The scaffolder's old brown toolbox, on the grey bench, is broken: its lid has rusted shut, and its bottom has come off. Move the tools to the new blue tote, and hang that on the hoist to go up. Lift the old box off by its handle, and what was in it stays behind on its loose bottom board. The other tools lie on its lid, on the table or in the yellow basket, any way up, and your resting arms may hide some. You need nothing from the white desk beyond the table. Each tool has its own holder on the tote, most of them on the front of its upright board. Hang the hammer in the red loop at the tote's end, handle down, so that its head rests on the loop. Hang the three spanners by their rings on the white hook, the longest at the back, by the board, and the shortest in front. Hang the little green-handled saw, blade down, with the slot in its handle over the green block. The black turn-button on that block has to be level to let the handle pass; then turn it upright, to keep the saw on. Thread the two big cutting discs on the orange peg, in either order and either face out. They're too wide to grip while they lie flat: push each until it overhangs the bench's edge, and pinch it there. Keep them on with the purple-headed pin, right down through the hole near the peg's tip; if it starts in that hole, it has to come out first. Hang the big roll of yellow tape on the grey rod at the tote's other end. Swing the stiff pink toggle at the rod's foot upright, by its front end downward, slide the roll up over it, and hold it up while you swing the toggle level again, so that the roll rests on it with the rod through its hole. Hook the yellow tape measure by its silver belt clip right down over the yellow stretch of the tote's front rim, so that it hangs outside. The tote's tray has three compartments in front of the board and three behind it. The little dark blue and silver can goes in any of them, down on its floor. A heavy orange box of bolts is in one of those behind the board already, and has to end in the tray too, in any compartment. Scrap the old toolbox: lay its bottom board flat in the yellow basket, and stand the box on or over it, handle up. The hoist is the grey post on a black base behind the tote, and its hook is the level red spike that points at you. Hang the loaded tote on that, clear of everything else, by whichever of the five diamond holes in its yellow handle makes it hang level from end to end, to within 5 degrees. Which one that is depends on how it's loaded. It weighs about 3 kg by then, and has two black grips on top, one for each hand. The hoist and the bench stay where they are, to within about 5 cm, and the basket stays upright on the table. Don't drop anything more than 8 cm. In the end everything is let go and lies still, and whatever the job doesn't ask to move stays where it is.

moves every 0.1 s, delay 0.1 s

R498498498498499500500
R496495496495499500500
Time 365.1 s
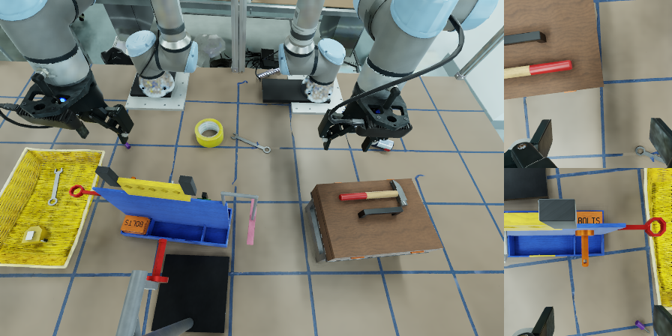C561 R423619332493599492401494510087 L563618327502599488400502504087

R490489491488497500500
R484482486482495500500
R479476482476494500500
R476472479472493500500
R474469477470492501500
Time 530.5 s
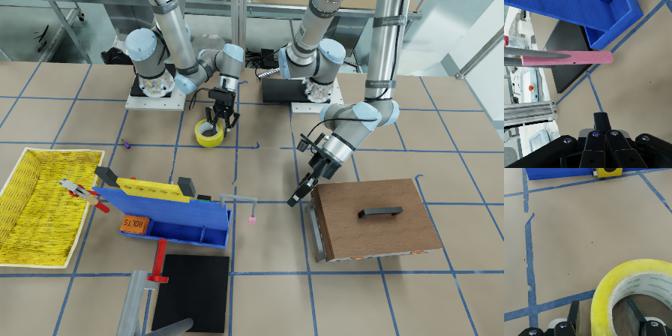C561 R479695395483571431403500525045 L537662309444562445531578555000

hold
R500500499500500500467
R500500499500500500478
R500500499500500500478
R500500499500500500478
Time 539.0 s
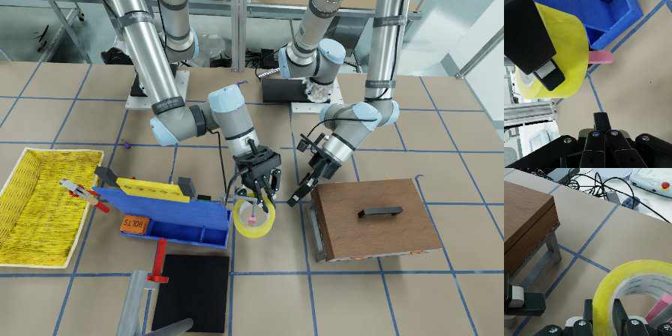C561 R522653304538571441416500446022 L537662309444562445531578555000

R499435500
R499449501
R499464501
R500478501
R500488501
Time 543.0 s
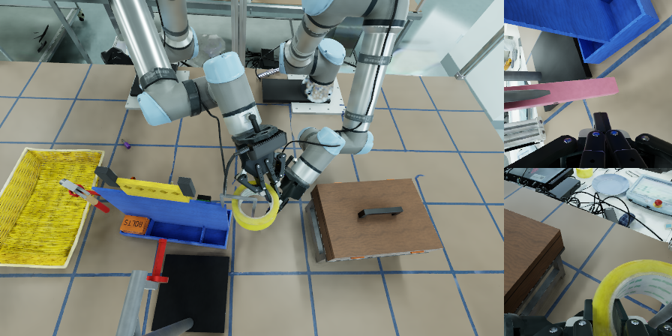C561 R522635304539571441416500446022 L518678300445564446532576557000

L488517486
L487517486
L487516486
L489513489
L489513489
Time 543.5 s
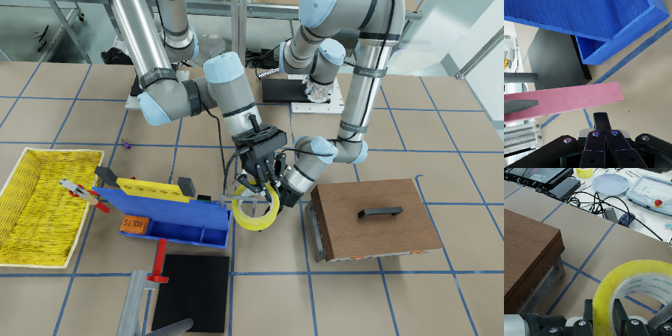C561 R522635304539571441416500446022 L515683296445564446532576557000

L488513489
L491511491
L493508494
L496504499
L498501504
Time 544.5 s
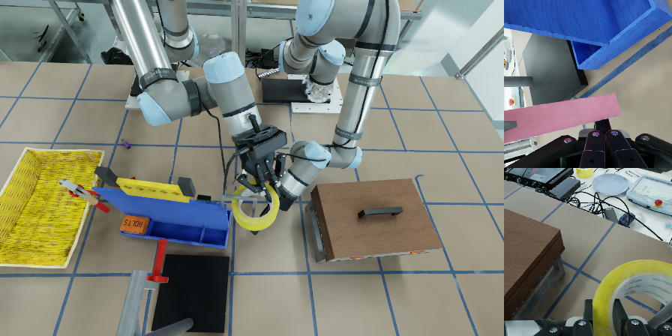C561 R522635304539571441416500446022 L512687296445564446532576557000

L502499520
L502498520
L502497520
L502495520
L502494519
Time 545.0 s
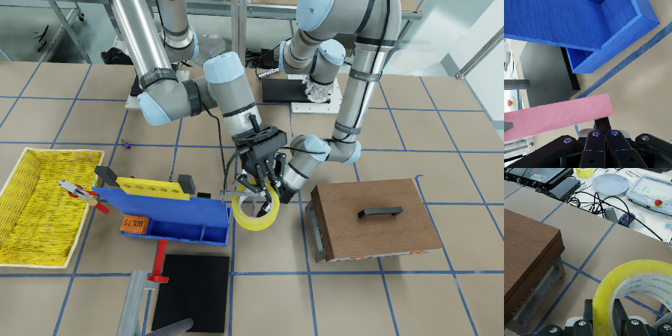C561 R522635304539571441416500446022 L513687302445564446532576557000

L502492519
L501490518
L501488518
L501487517
L501486516
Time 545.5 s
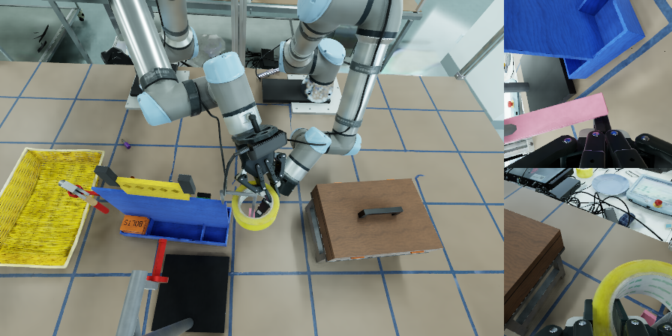C561 R522635304539571441416500446022 L513685307446564446532576557000

L501485515
L501485512
L500485510
L500485508
L500485507
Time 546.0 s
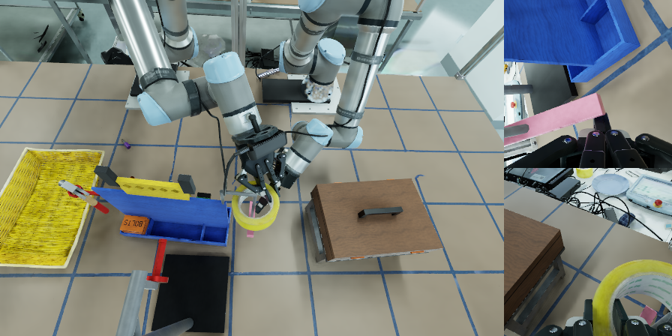C561 R522635304539571441416500446022 L514681311446564446532576557000

L500485507
L500485507
L500489505
L500492503
L499495502
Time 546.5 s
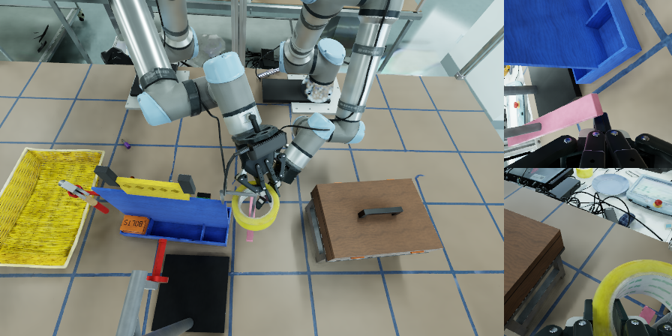C561 R522635304539571441416500446022 L514677313446564446532576557000

L499497501
L499498501
L499498501
L499498501
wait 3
L499498500
L499497500
L499495501
L499493501
L499492501
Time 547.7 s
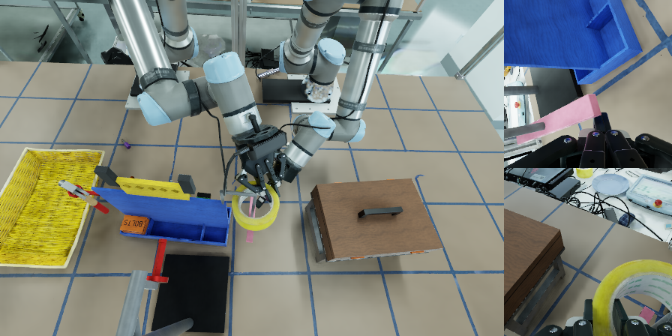C561 R522635304539571441416500446022 L514676314446564446532576557000

L499491501
L499493501
L499494501
L499496500
L499497500
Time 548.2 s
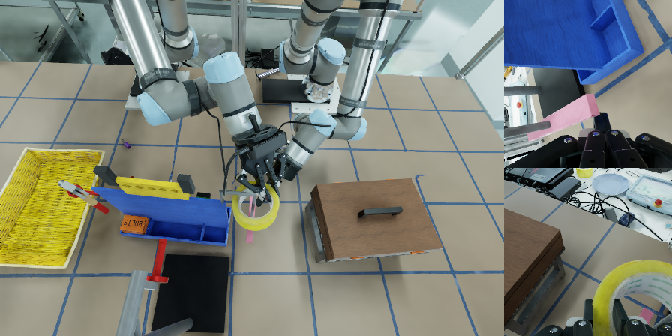C561 R522635304539571441416500446022 L514674314445564446532576557000

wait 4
L501500501
L503502501
L513492510
L524481519
L538465516507498497540
L549452511513495495540
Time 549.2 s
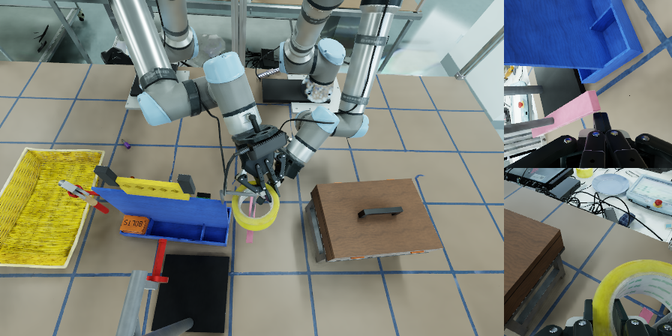C561 R522635304539571441416500446022 L516672315445564446532576557000

L557442502520493493540
L562436494524491491540
L549449494519492493535
L551447492521492492519
L553444490522491492509
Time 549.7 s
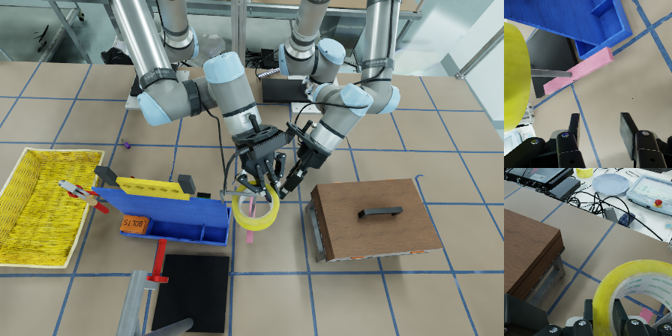C561 R522635304539571441416500446022 L531655315453576455533562571040

L558439487525491491509
L563433486527490490500
L549447490521492492500
L535463494515494495500
L521480498509497497500
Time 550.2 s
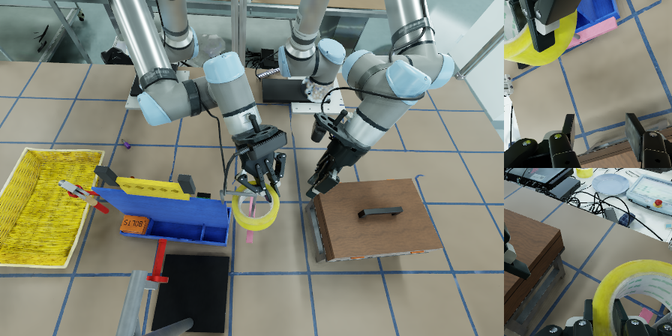C561 R522635304539571441416500446022 L547638311464589471530541586050

L512492499505498498500
L507498499503499499500
L505501499
L504502499
L503503500
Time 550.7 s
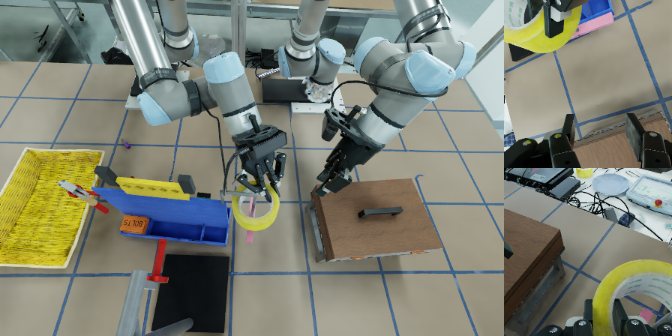C561 R522635304539571441416500446022 L550633311466591475529535589050

L503503500
L503503500
L502503500
L502502500
L501502500
L501502500
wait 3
L514504495503496498500
L548511485510486492500
L593519475519474485500
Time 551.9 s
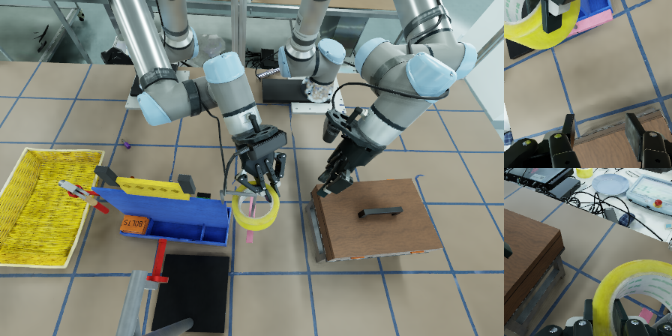C561 R522635304539571441416500446022 L552635310467591476529534590050

L632523472527464478500
L615519478523469481500
L620516484524469480500
L600511491519475483500
L572507495514482487500
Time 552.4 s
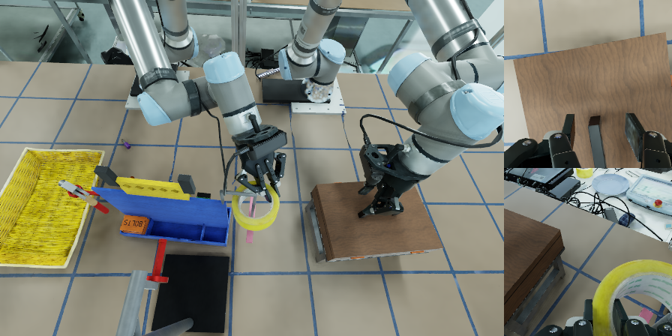C561 R522635304539571441416500446022 L583641303490599491504509599050

L547504498509488492500
L525501499505494495500
L512500500502497498500
L505499500
L502499500
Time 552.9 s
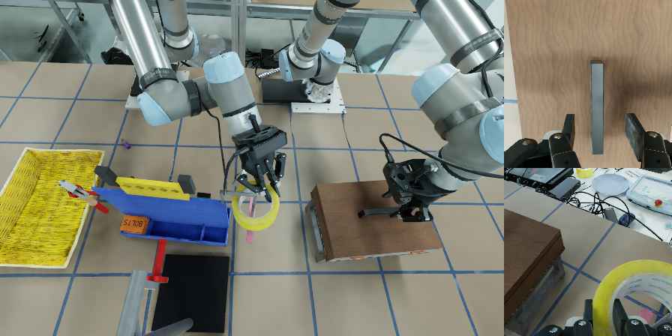C561 R522635304539571441416500446022 L598642302500600500492500600050

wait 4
R500506501
R499512502500499501490
R499512503
R499517504
R499519504500499502490
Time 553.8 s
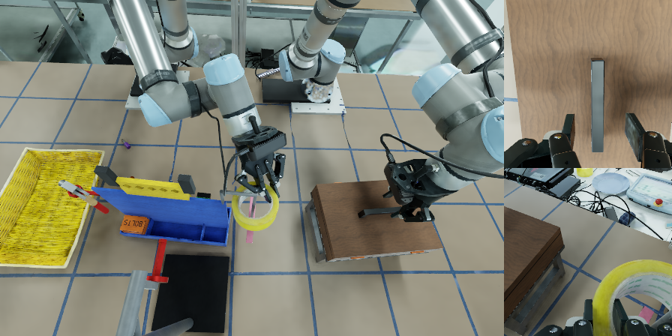C561 R522637304538571441416500446022 L598642302500600500492500600050

R500521505
R500523505500499503490
R500524506
R500524506
R500524506501499502490
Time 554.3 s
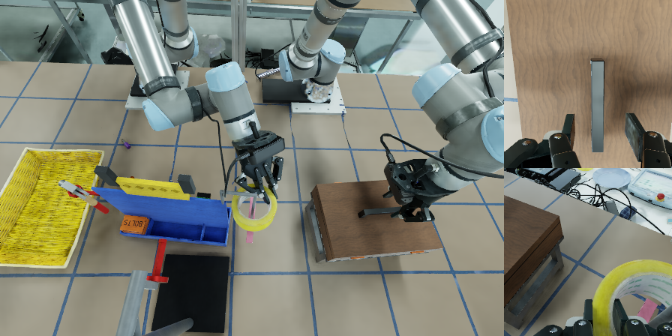C561 R522642306538571441417498445022 L598642302500600500492500600050

R500522506
R500521505
R500519505500499502490
R500518504
R500516504
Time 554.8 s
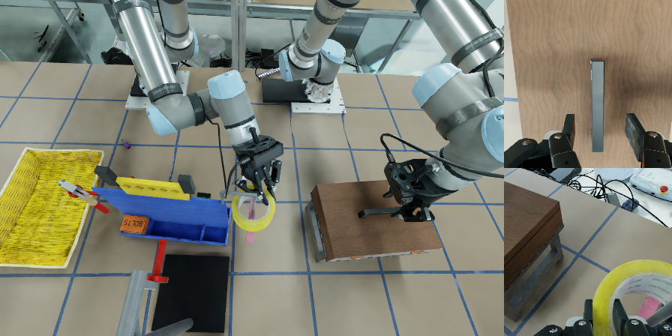C561 R522649307537572442417497444022 L598642302500600500492500600050

R500513503
R500512502
R500511502
R501510501
R501510501
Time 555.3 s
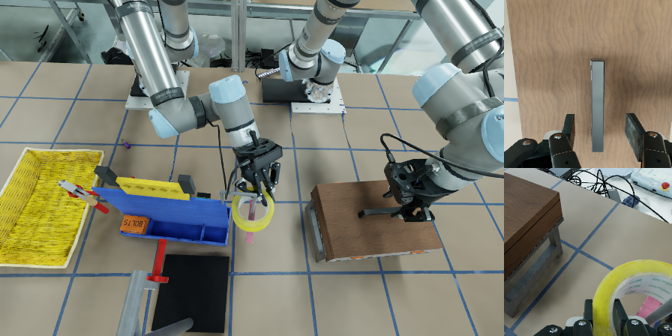C561 R521652308536573442417497444022 L598642302500600500492500600050

R501508501
R501508501
R500507501
R500507501
R500507501
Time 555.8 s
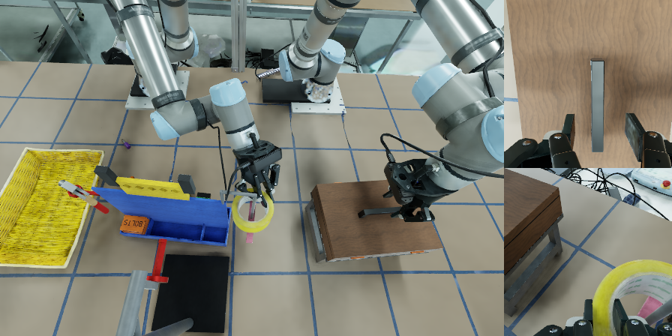C561 R521655308536573442417496444022 L598642302500600500492500600050

R500507501
R501506501
R501506501
R501505501
R501505501
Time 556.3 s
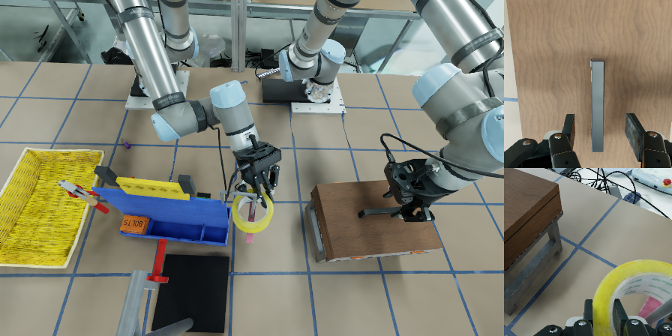C561 R521656308536573442417496444022 L598642302500600500492500600050

R500505501
R500505501
R500505500
R500505500
R500506500
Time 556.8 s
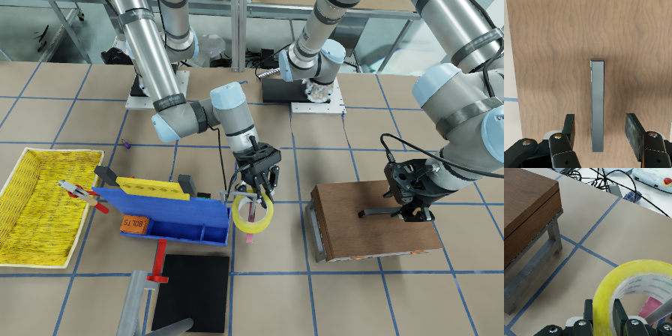C561 R522657308536573442417496444021 L598642302500600500492500600050

R500506500
R500505500
R500504501
R500503501
R500502501
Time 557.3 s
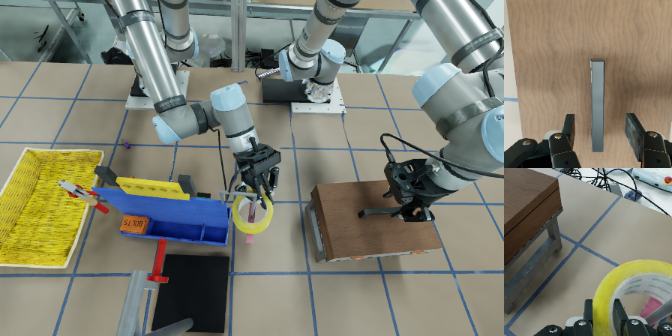C561 R522658308536573442417496444021 L598642302500600500492500600050

hold
hold
R500501500500499500518
R500501500500499500518
R499498502500500500518
R498495504500500500518
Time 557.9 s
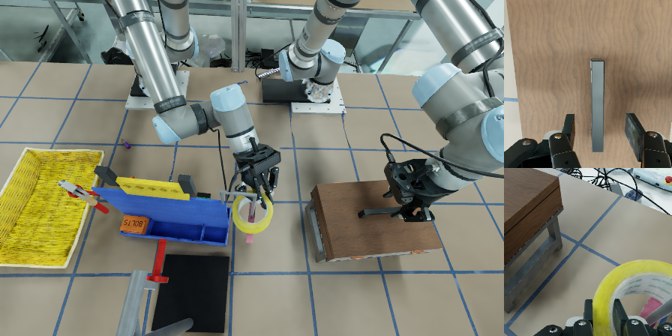C561 R522659308537573442417496444024 L598642302500600500492500600050

R495491507500500500513
R493486509
R491481512
R490478514
R487465519
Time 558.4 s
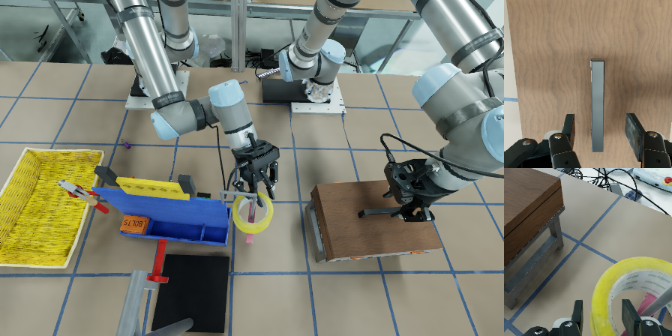C561 R520657310537573442418496444039 L598642302500600500492500600050

R484454524
R486460520
R490469515
R494481509
R496490504
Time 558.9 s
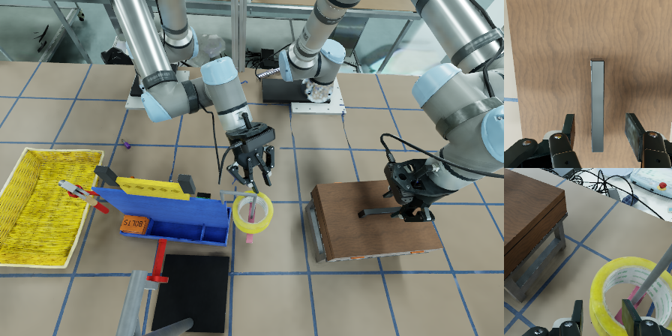C561 R517646316537573442418496443039 L598642302500600500492500600050

R498494502
R499497501
R499497500
R499498500
R499498500
R499498500
R499498500
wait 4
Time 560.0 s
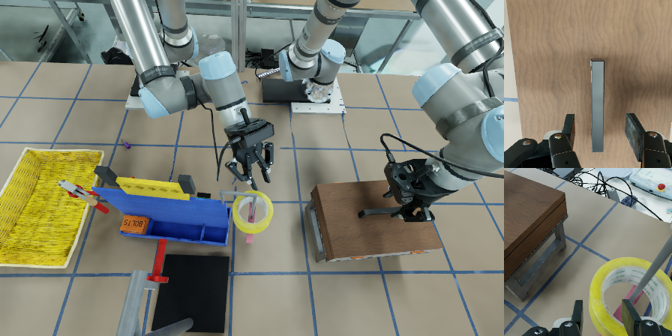C561 R516644317537573442418496444039 L598642302500600500492500600050

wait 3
R488497498501501501500
R455489496503503502500
R408479497506506504500
R359470506509510505500
R376475508508509504500
R353473525510511504500
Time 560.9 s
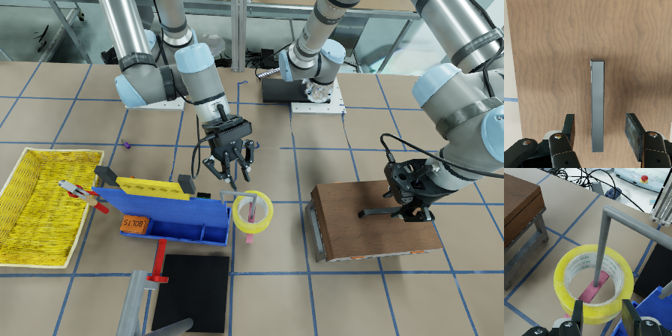C561 R497640316532576443415496447039 L598642302500600500492500600050

R392482523508509503500
R374483541510511502500
R406488535507508501500
R393490551509510500500
R394494563509511499500
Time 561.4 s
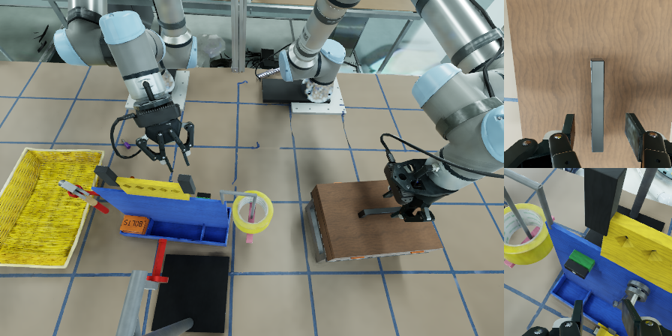C561 R460633325524582448410498456039 L598642302500600500492500600050

R401498569509511499500
R421501561507510498500
R448502544505507499500
R471503527503504499500
R486502514502502499500
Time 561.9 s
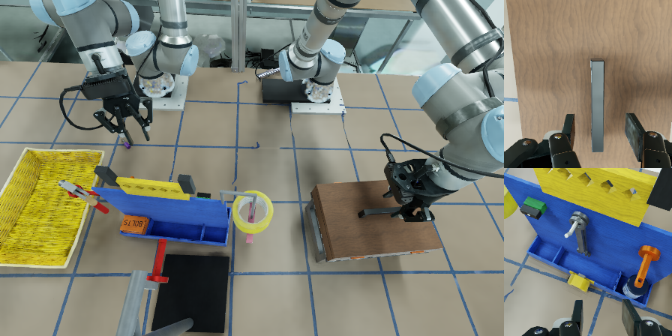C561 R434632342520585452406502465039 L598642302500600500492500600050

R494501507
R497501503
R499501501
hold
R486499501501503501500
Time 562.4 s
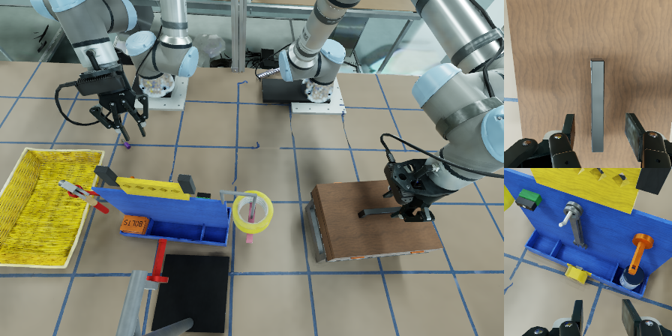C561 R432633345520586453406504466039 L598642302500600500492500600050

R453496506505508504500
R413491516509514506500
R380485530514520507500
R398487528512517506500
R399485538513517505500
R421487536511514503500
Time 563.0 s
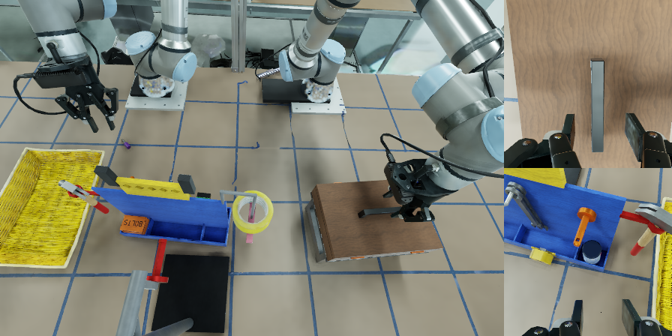C561 R408630350509591459402501480039 L598642302500600500492500600050

R444490528508510502500
R464493519505507501500
R481496510502504501500
R490498505
R495499502
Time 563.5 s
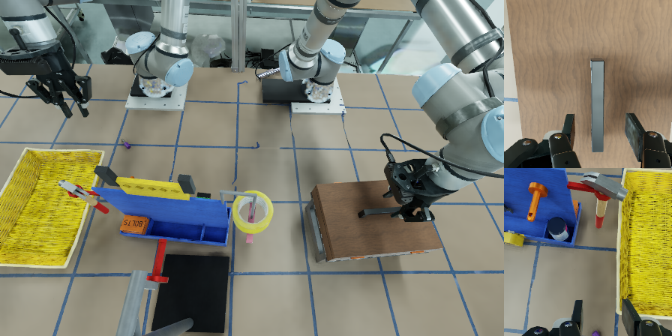C561 R392628358504594466400500490039 L598642302500600500492500600050

R497499501
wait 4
L500503500
L500506500
L501510500
L501514500
L501515500
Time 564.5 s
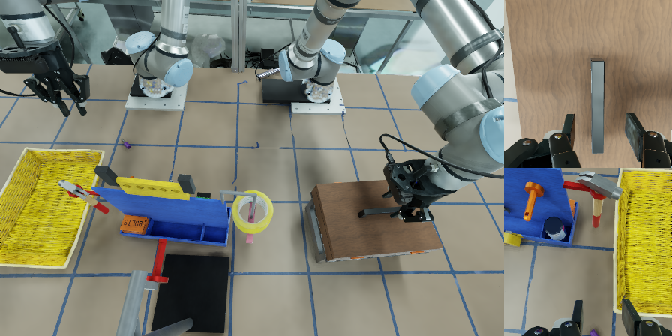C561 R391627359503594466400500491039 L598643302500600500492500600050

L501516500
L501513500
L501512500
L501511500
L501511500
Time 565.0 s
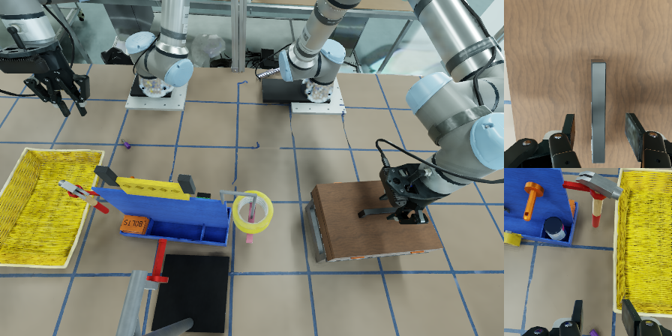C561 R391627358503594466400500491039 L598647302500600500492500600050

L501511500
L501510500
L501509500
L501507500
L501507500
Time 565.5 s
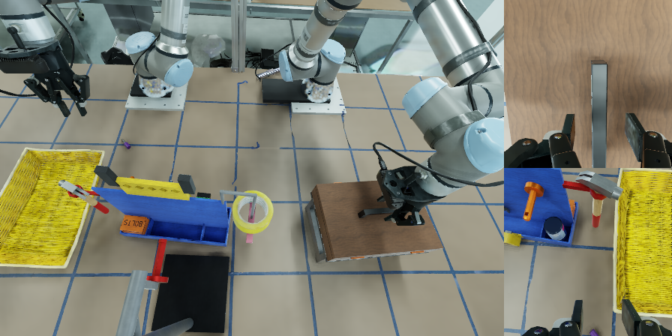C561 R391627358503594466400500491039 L598650302500600500492500600050

L501507499
L501506499
L501506500
L501506500
L501506500
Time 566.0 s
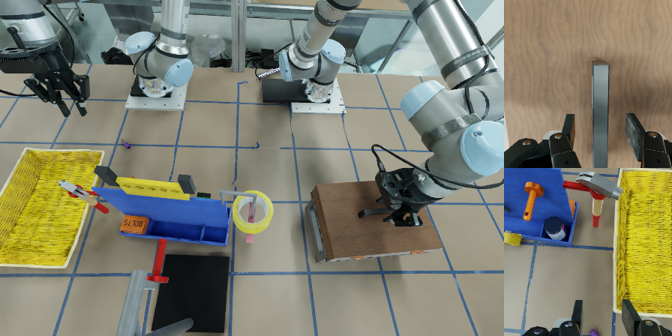C561 R391627358503594466400500491039 L598651302500600500492500600050

L501505500
L501505500
L501505500
L501505500
L501505500
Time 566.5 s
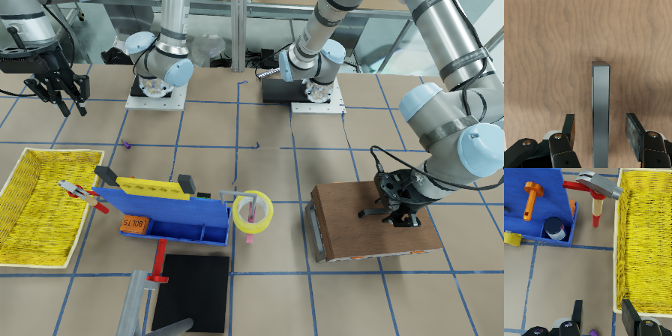C561 R391627358503594466400500491039 L598653302500600500492500600050

L501505500
L501505500
L501505500
L501504500
L501503500
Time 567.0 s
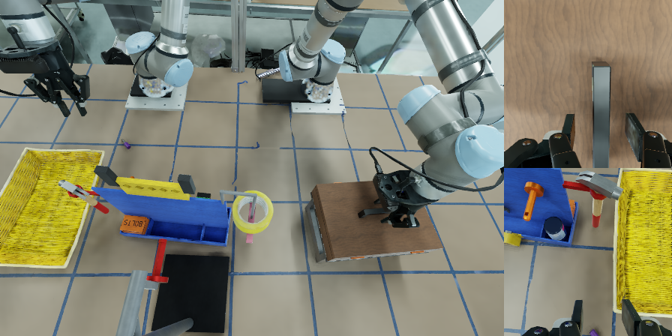C561 R391627358503594466400500491039 L598654302500600500492500600050

L500502500500500500460
L500501500500500500460
L501501500500500500460
hold
L501500500500500500465
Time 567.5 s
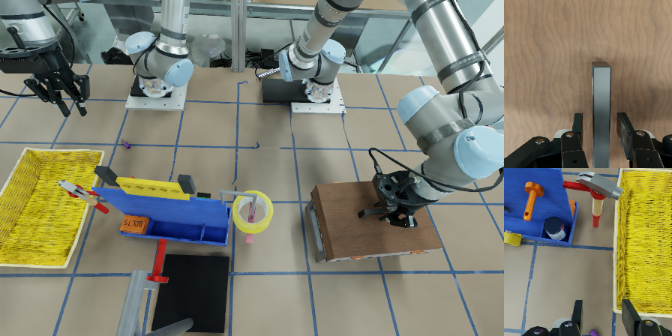C561 R391627358503594466400500491039 L598654302500600500492500600027

L501500500500500500481
L501500500500500500485
L501500500500500500485
L501500500500500500485
hold
L500496500
L500492500
L500481500
L500470500
L500460499
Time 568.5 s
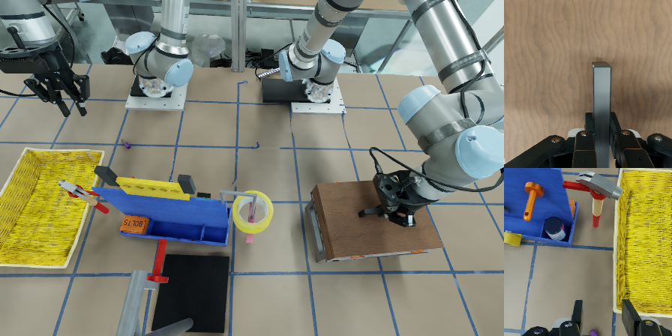C561 R391627358503594466400500491039 L598653302500600500492499600015

L500453499
L499450501
L497448503500501499490
L489446513500504499490
L481444522500507498490
